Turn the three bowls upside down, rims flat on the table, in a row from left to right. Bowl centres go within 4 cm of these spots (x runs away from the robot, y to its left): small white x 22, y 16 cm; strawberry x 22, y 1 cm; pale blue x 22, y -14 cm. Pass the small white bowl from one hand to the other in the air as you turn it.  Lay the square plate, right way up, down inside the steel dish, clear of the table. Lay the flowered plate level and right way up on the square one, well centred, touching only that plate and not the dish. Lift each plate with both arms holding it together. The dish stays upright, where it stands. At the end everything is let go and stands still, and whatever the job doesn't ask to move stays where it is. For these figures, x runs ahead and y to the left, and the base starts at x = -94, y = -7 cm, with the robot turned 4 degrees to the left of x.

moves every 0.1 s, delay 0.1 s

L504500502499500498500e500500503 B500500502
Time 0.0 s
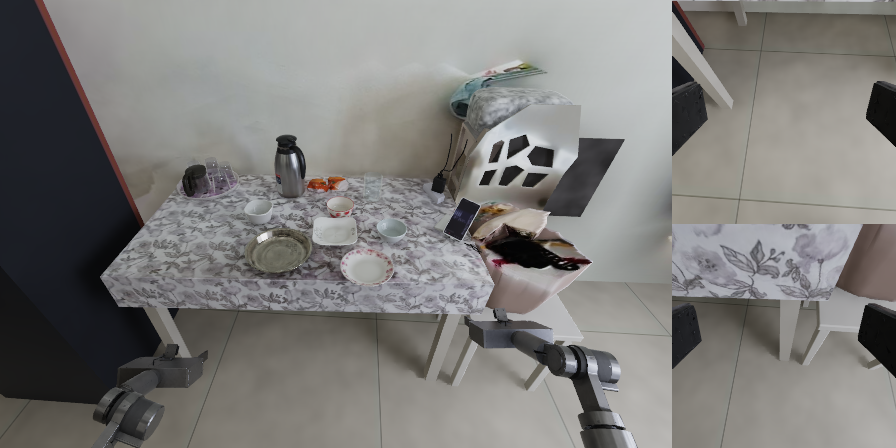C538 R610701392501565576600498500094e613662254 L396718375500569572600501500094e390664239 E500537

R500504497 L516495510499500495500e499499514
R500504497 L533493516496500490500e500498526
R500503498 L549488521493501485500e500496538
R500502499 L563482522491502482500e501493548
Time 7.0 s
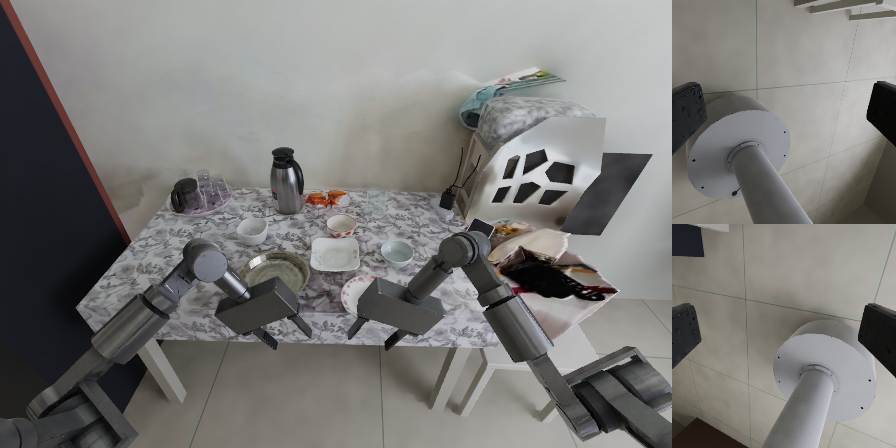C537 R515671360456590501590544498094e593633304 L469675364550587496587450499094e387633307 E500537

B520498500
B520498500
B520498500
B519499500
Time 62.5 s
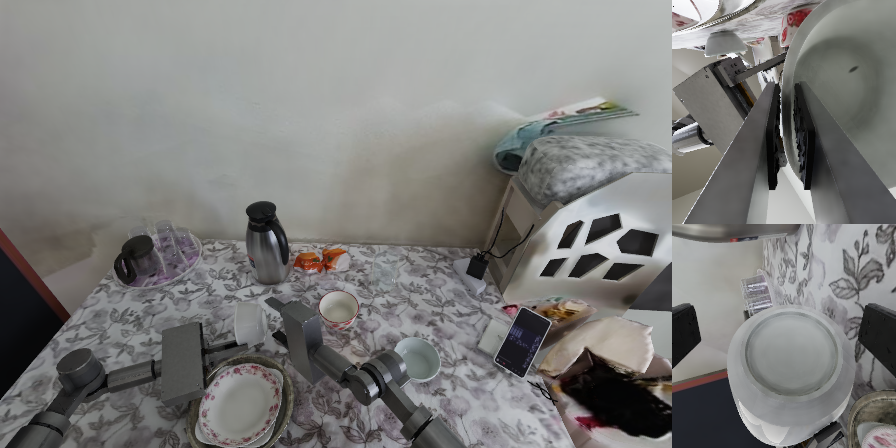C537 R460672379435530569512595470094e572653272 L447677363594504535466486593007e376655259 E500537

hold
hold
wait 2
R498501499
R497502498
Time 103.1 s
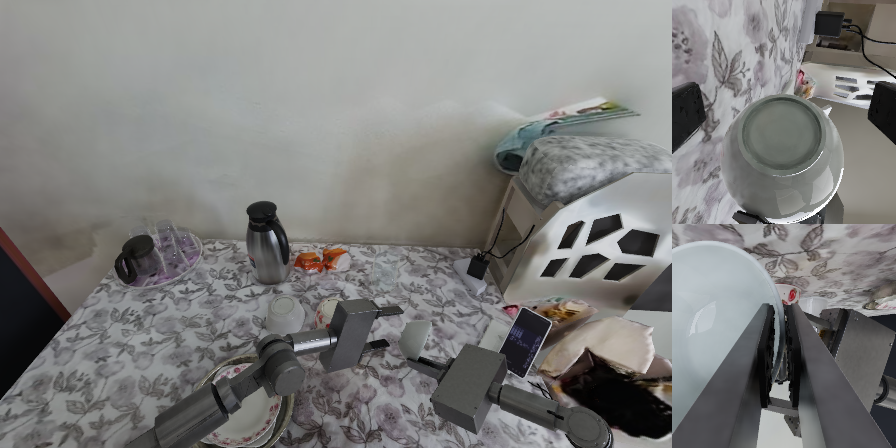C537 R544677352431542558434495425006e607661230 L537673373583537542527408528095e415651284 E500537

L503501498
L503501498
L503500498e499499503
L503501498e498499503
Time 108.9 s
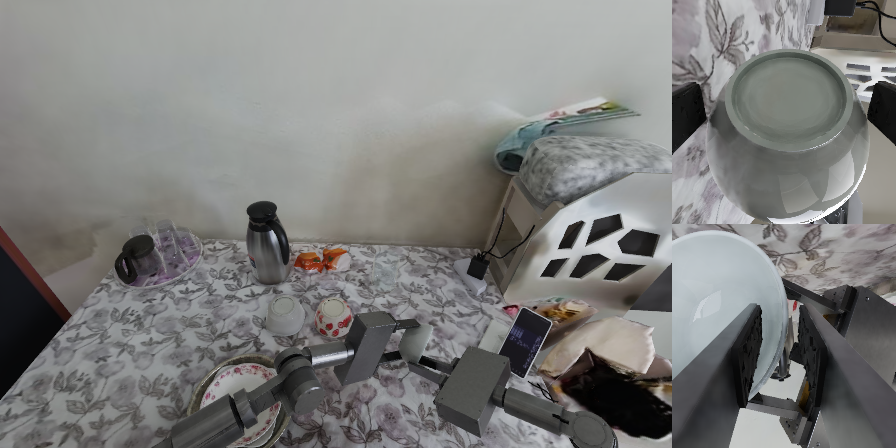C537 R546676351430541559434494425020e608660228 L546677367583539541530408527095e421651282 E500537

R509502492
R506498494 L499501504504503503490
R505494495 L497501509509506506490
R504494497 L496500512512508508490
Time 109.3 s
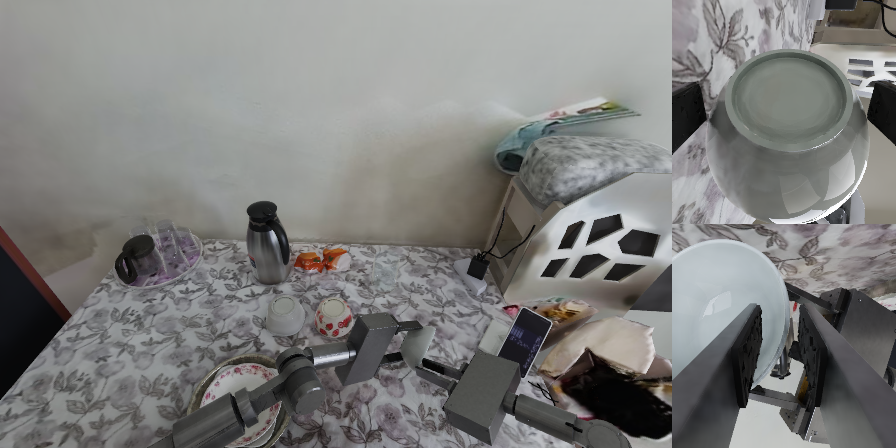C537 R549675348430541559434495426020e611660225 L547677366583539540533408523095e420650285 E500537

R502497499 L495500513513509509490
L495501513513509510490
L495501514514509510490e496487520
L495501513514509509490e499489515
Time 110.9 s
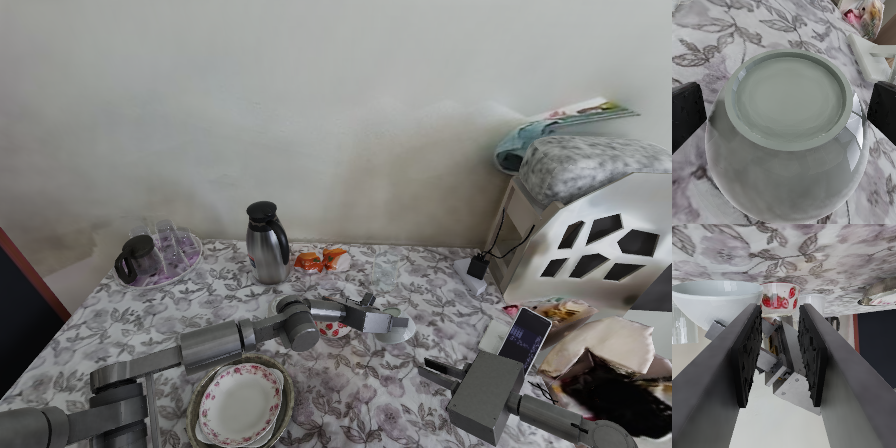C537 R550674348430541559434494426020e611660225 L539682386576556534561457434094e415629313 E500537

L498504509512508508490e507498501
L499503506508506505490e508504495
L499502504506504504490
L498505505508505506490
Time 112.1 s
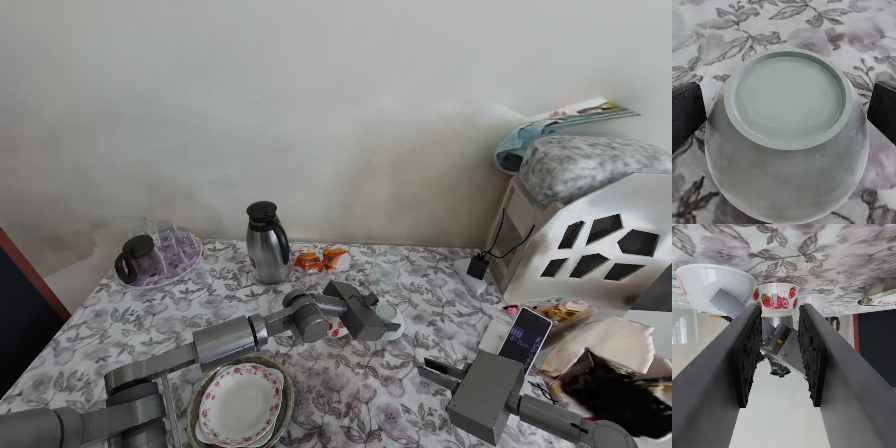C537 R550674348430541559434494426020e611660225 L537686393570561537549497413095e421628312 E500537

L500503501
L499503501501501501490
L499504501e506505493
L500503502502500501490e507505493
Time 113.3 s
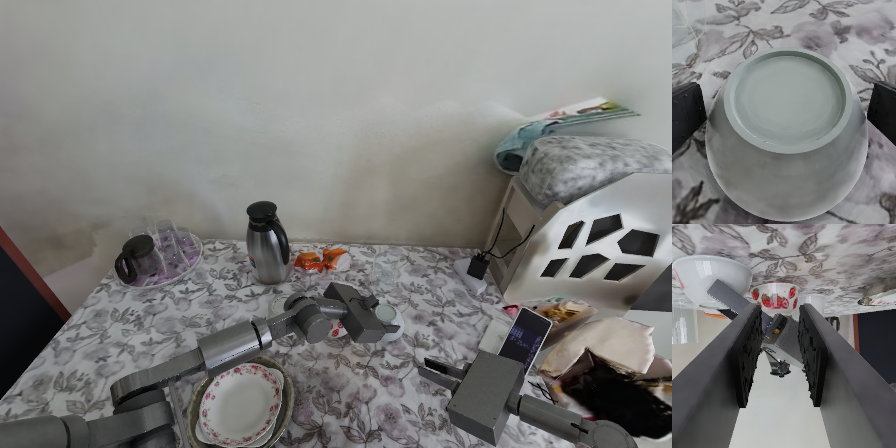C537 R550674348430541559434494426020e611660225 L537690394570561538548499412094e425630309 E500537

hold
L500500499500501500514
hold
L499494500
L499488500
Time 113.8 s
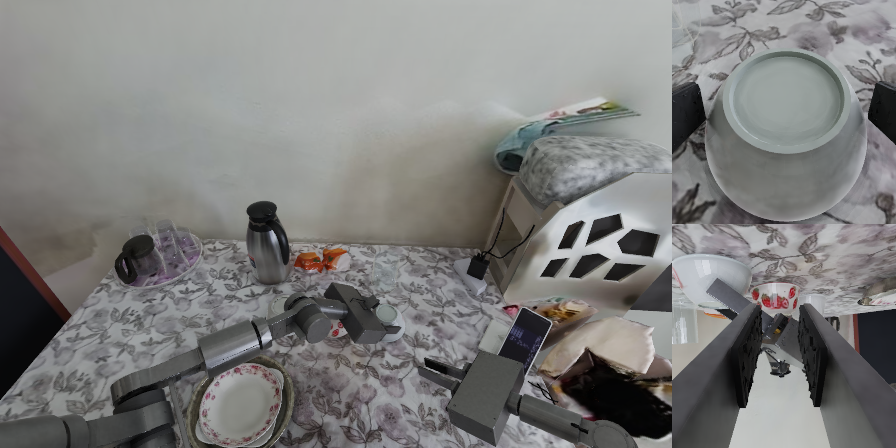C537 R550674348430541559434494426020e611660225 L537689393570561537547499412096e424630309 E500537

L500486500
L500486500
L500486500
L500486500e501501499
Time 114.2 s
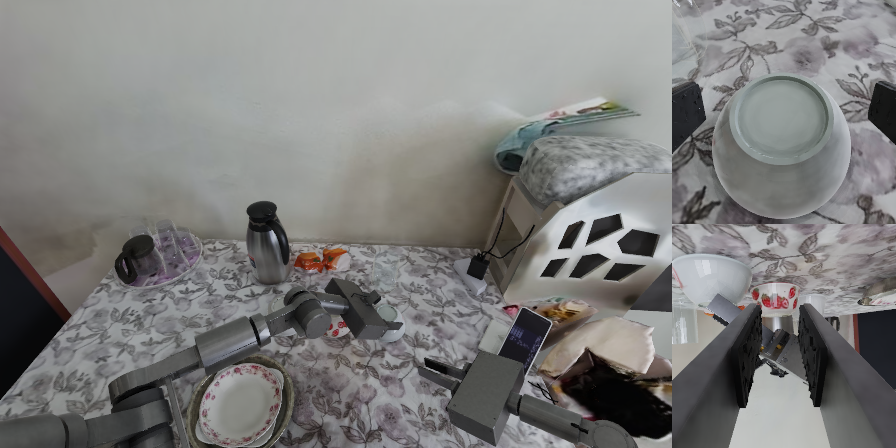C537 R550674348430541559434494426020e611660225 L538684393570561537547499412096e424630310 E500537

L499486500e501501499
L500490500
L499490500
L497489498
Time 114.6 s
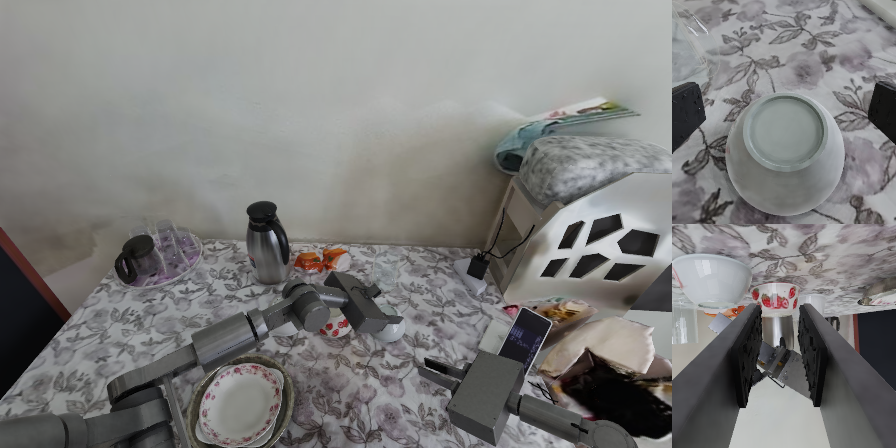C537 R550674348430541559434494426020e611660225 L537679393570561537547499412095e423630310 E500537

L496488497
L493488497
L493488496
L493489496
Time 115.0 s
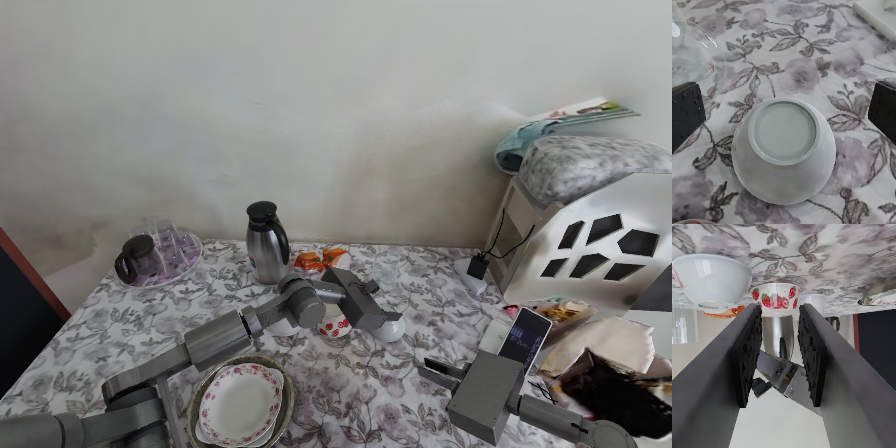C537 R550674348430541559434494426020e611660225 L535673392571560537547499412095e420630310 E500537

L494491497
L494490497
L493489496
L493488496
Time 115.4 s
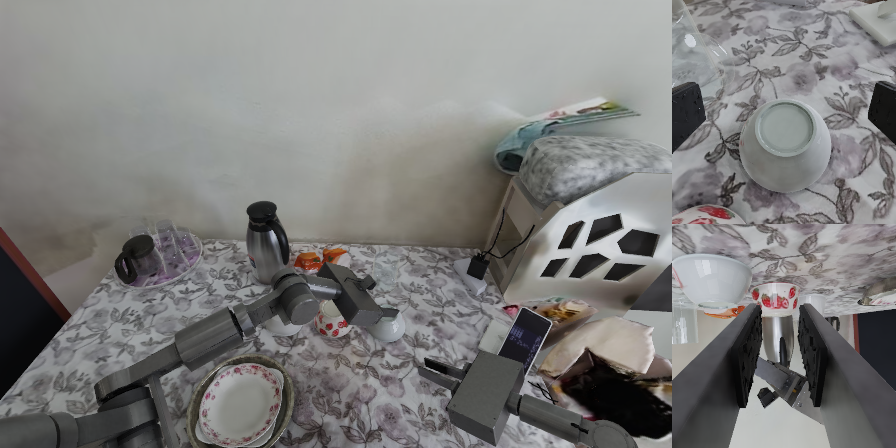C537 R550674348430541559434494426020e611660225 L533668391570560537547499412095e417631310 E500537

L494490497
L496492498
L498494498
L500496499
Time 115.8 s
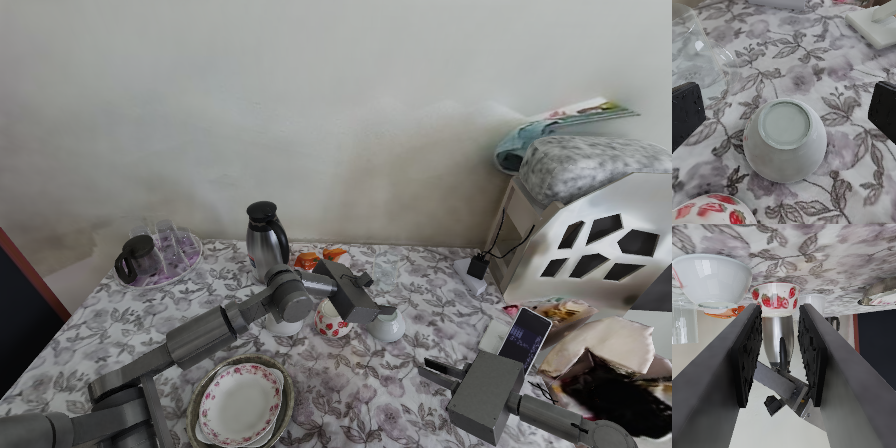C537 R550674348430541559434494426020e611660225 L531665390570560537547499412095e415631310 E500537

hold
Le503502497
Le503502497
hold
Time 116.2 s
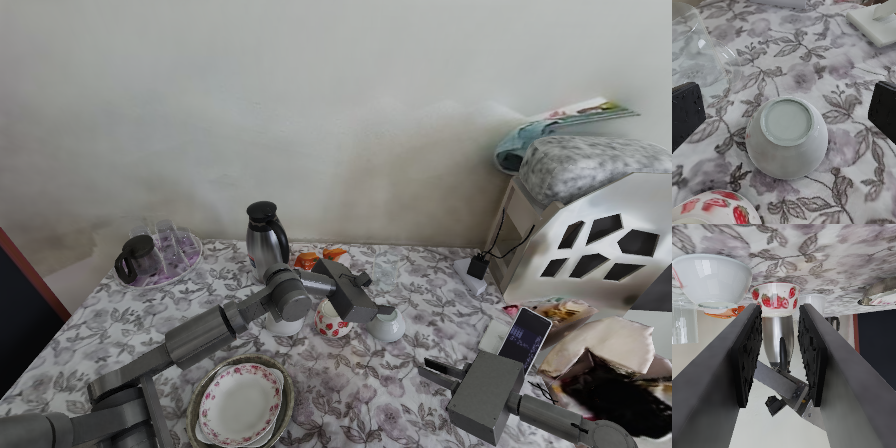C537 R550674348430541559434494426020e611660225 L530664390570561537547500412095e415631310 E500537

hold
hold
hold
hold
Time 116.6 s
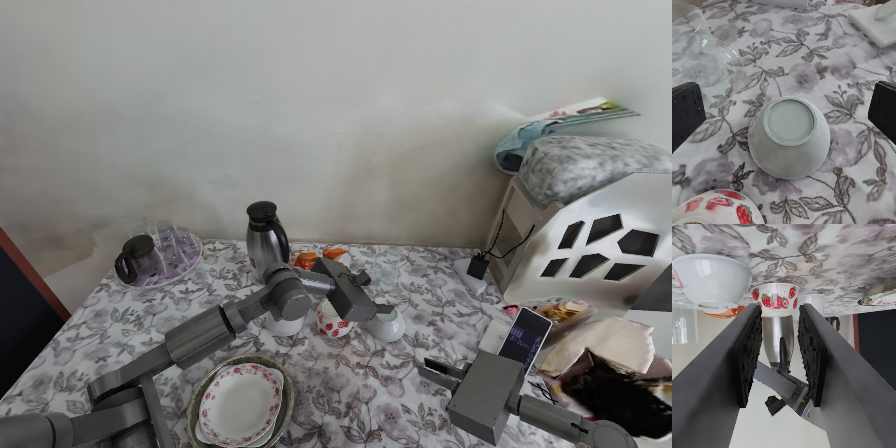C537 R550674348430541559434494426020e611660225 L529664390570561538547500412095e415631310 E500537

hold
hold
hold
hold
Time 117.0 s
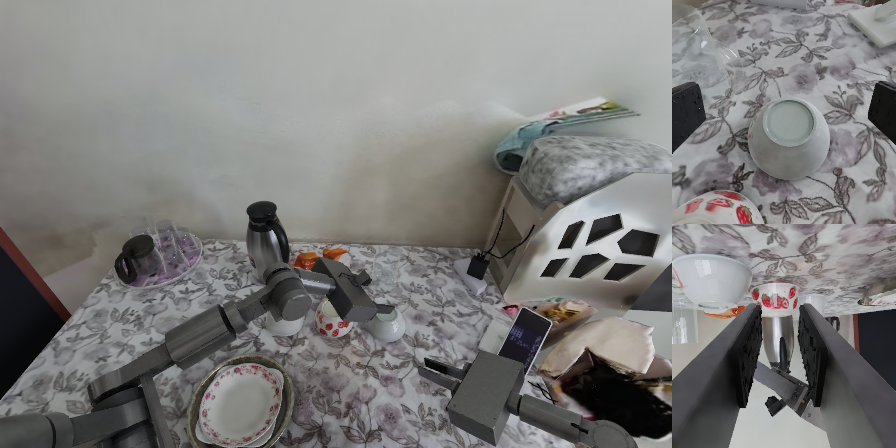C537 R550674348430541559434494426020e611660225 L530664390570561537547500412095e415631310 E500537

hold
hold
hold
hold
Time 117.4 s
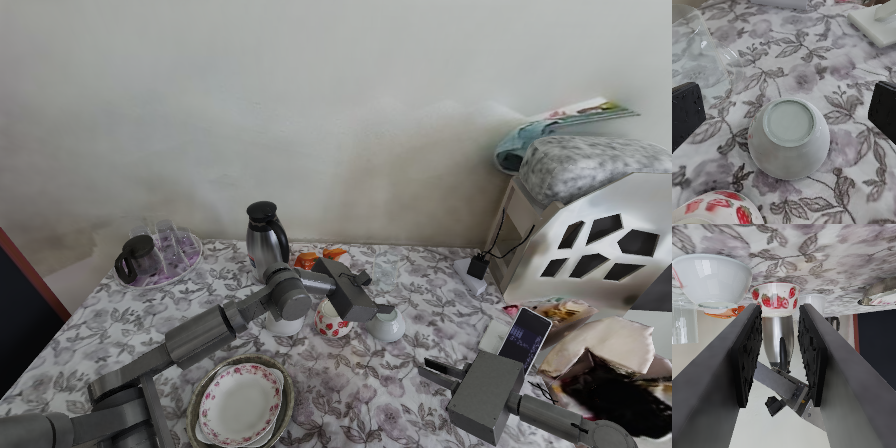C537 R550674348430541559434494426020e611660225 L530664390570561537547500412095e415631310 E500537

done
